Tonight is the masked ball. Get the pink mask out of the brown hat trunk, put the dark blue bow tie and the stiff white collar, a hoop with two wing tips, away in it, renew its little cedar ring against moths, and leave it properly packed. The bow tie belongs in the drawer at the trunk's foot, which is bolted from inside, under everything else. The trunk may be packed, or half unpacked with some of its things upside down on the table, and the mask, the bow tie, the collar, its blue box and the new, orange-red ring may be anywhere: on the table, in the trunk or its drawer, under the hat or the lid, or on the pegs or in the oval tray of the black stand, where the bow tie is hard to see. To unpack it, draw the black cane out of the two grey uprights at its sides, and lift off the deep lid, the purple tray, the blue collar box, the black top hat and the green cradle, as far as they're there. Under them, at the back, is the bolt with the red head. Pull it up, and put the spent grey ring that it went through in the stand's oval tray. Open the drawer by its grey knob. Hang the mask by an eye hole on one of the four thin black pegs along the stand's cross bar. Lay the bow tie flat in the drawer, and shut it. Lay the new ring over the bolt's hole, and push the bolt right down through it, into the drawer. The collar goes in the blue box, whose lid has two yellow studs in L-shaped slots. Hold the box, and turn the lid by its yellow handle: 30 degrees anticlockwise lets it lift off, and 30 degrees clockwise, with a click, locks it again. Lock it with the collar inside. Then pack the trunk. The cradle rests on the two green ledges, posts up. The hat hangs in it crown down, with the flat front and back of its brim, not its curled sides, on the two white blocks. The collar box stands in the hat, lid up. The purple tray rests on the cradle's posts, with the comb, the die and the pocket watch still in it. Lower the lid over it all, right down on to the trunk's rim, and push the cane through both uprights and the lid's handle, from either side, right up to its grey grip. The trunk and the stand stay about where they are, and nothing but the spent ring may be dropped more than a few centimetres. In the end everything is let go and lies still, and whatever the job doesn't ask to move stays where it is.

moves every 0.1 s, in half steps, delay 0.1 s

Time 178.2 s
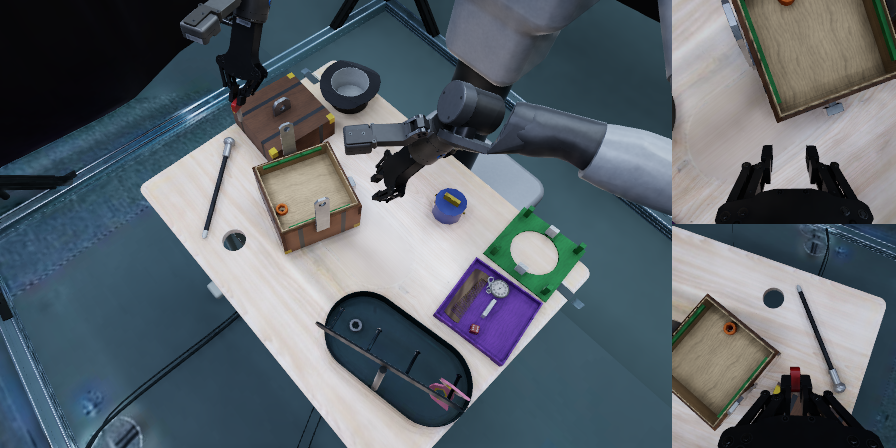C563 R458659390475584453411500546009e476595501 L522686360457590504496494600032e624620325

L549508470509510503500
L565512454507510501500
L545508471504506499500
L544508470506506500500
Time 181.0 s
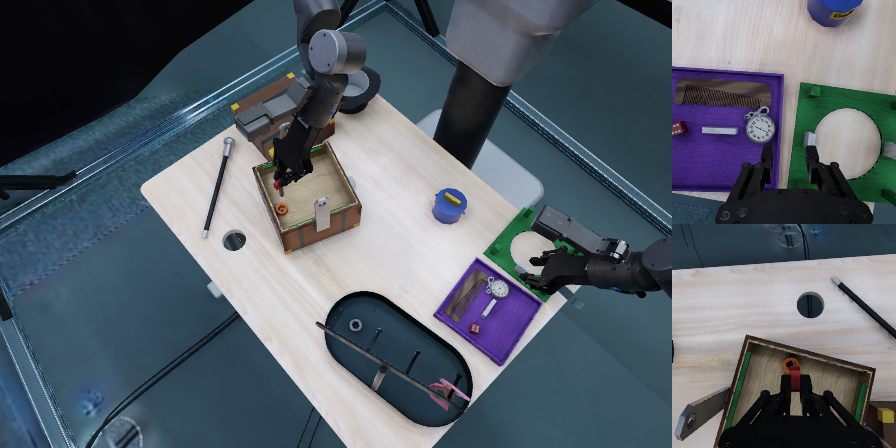C563 R476681360458584467439500579009e476609457 L593700326465588532561495579032e669593339

R494518494 L537514491493508499500
R496520496 L537514491494506497500
R497518497 L528512494496506499500
R497514497 L523510494496506499500
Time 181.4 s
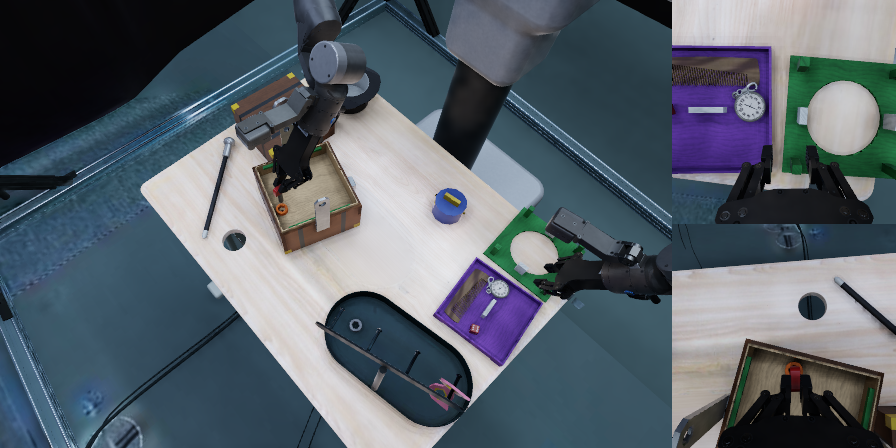C563 R475684359457584467439500579009e477609455 L599702324467589531566498575032e670591341

R499512499 L520508494
R500510500 L516506496499502499500
R501510499e501492490 L516506496496502499500
R499510499e501492490 L513506496
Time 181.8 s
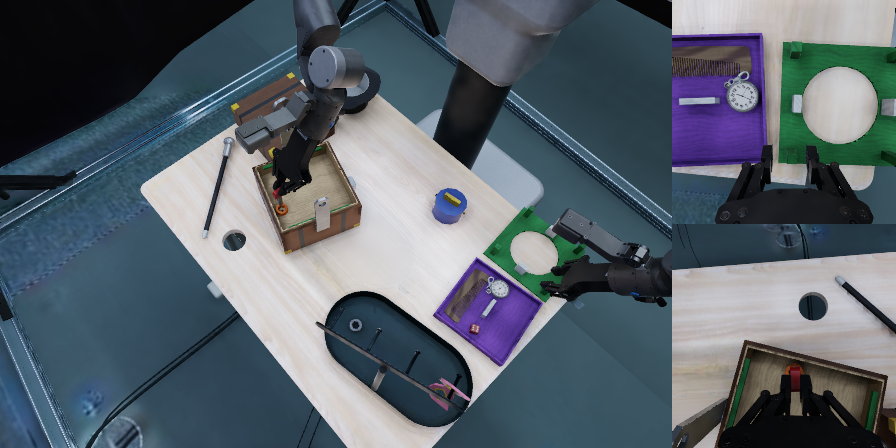C563 R475686359458584467439500579009e477609455 L603704323469591529568500573032e670591341

R497506497 L513506498499502499500
R497506497500502500492 L513506498499504499500
R500504497 L508504497
L504502499
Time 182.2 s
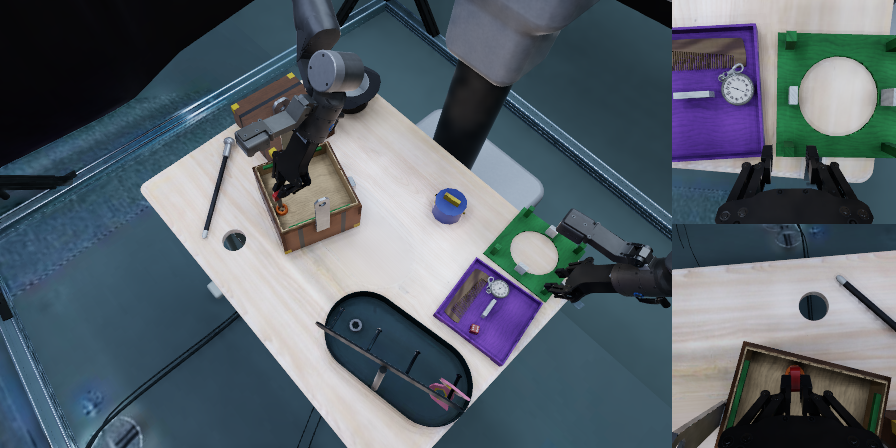C563 R475687359457584468440500580009e477609454 L604704323470591529569500572032e671590341

hold
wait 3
R500508503
R501514504
R501518504
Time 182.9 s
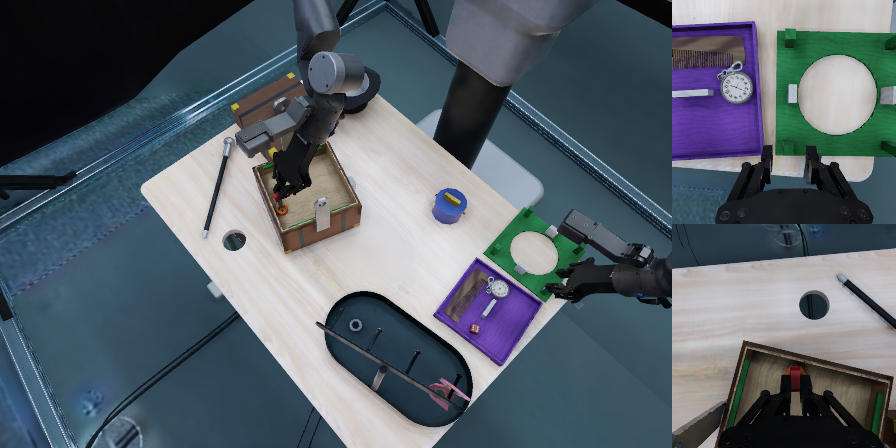C563 R475689359457584468440500580009e477610454 L605705323470591529569500572032e671590341

R500516503
R500514500
R499512496
R499514496
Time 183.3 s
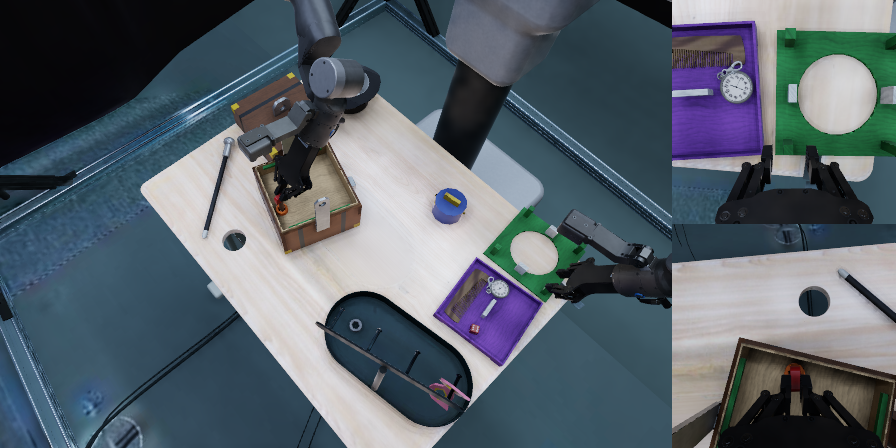C563 R475692359457584468440500580009e478611453 L605705323470591529569500572032e671590341

R499516499
R500518500
R500520500
R500518500
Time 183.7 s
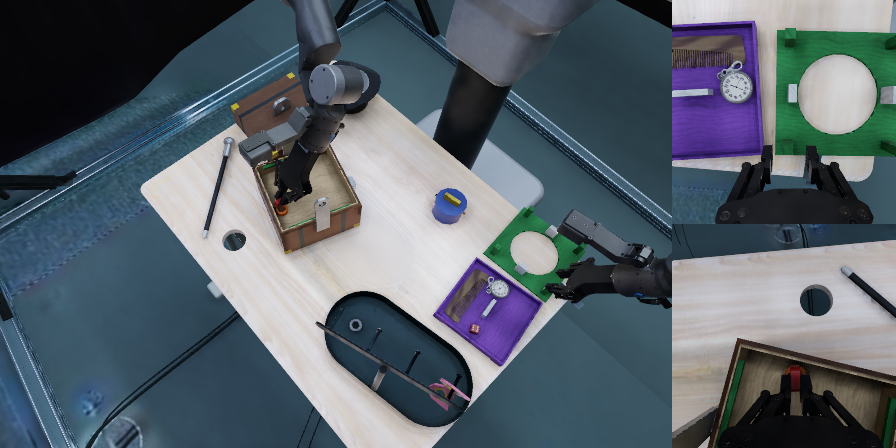C563 R475695359457584468440500580009e478612453 L605705323470591529569500572032e671590341

R500516500
R500514500
R500514500
R501512501
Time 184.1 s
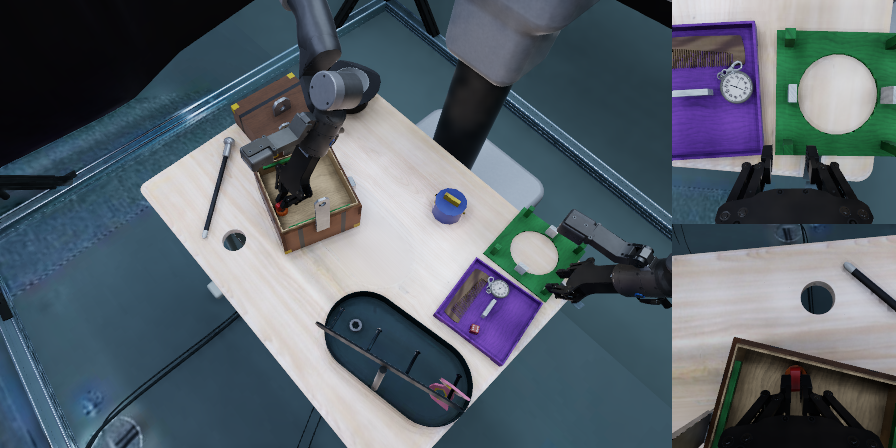C563 R475698359457584468440500580009e479614452 L605705323470591529569500572032e671590341

R501512501
R500510500
R500506500
hold
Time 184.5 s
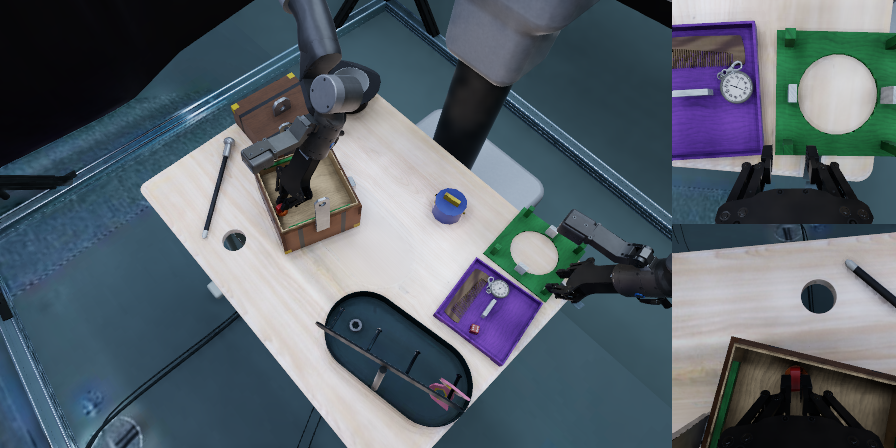C563 R475699359457584468440500580009e479614452 L605705323470591529569500572032e671590341

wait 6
R501502501500500500514
R501502501500500500514
R501502501501500501512
hold
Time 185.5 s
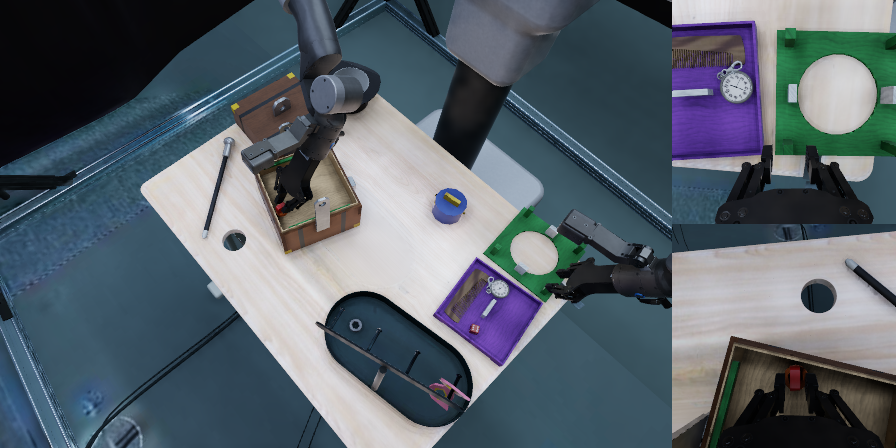C563 R475699359457584468440500580021e479615452 L605705323470591529569500572032e671590341

hold
hold
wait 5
R499472501 L500520500
R499442501 L501538501
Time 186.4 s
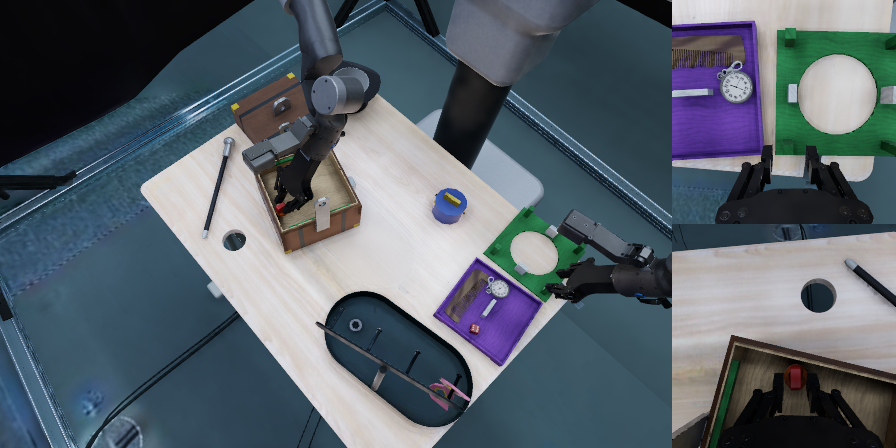C563 R475698359456584469440499580022e479613453 L605706322470591528569501572032e670591341

R520434511499486499505 L501538504
R541446524499476499505 L503528503500502500500
R533472521499482499500 L501514501
R538482524497478500508 L500512503
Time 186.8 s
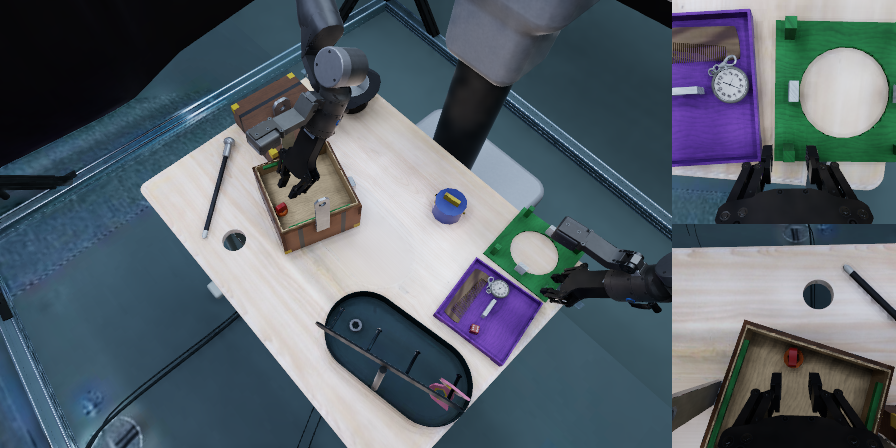C563 R480688363460584464432500574026e476609459 L605711323470591529570500572032e668593339

R550484535497472500508 L499512501
R548486536500474500505 L499512501
R547486538500472500508 L500512500
R551486545500468500508 L499514501
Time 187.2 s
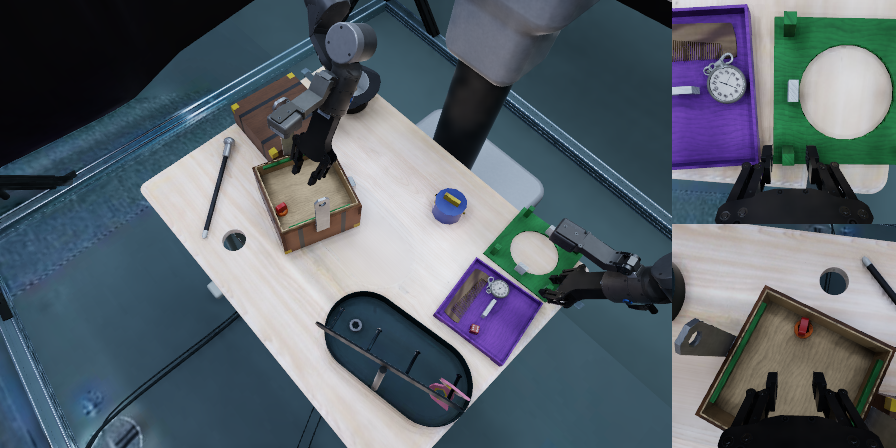C563 R490685371469584455418500557037e473605468 L605714323470591529570501572032e667594338

R540490539500474500505 L499512501
R537492542499472499506 L499506501
R539494552499466499506
R529498542500478500500
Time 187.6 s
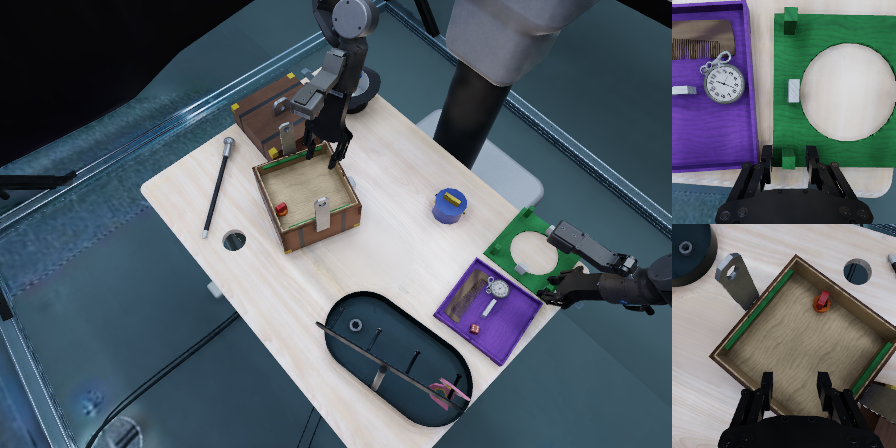C563 R497684379479583449408501539045e472602479 L605715323470591529570500572032e667595338

R526500545500476500500 L500500500500500500468
R532502556500466500500 L500500500500500500468
R520504548501478499500 L500500500500500500481
R519504546500478500500e512500562 L500500500500500500490
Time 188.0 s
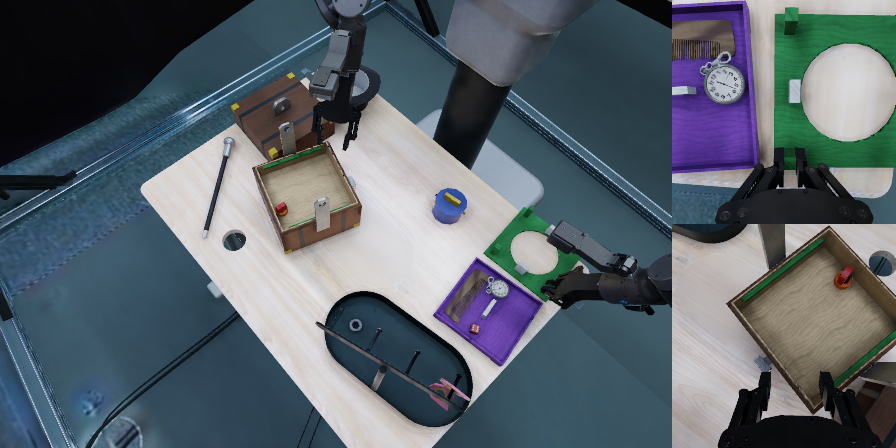C563 R502684387487584447403501524046e473600490 L605715323470591529570500572010e667595338

R522506558499468501500e519498580 L500500500500500500490
R517508551501478499500 L500500500500500500490
R516510552503478497500
R518508559500468500500
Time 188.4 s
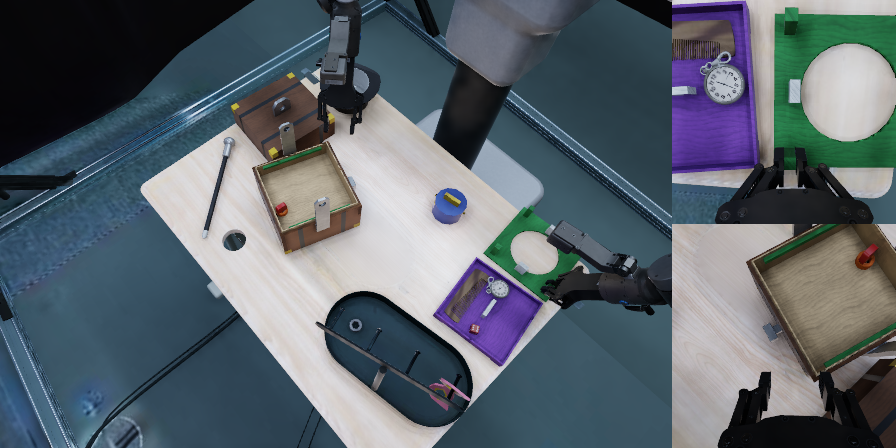C563 R505686399499583444400500501046e477599503 L605715323470591529570500572010e667595338

R512510551501478499500
R512510551501478499500
R516510561500468500500
R510510552501478499500
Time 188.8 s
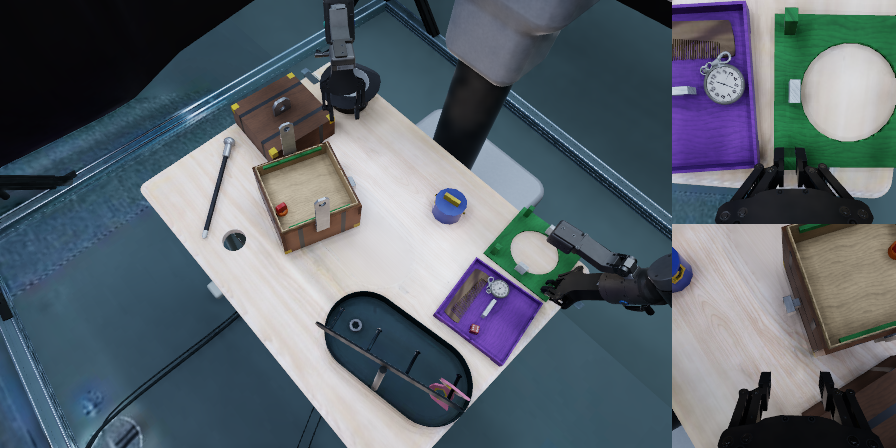C563 R508688408509583445401500483046e482597513 L605715323470591529570500572011e667595338

R510508549501478499500
R515508559500468500500
R509510548500480500500
R508510547499480499500
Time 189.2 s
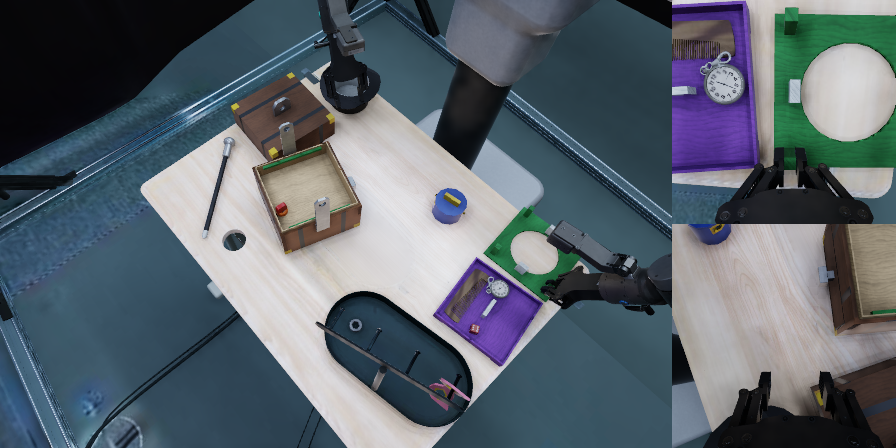C563 R510690419519583448406500467046e489596523 L605715323470591529570500572011e667595338

R513510561499468499500
R506510548501478499500
R508508547500480500500
R513510561500470500500
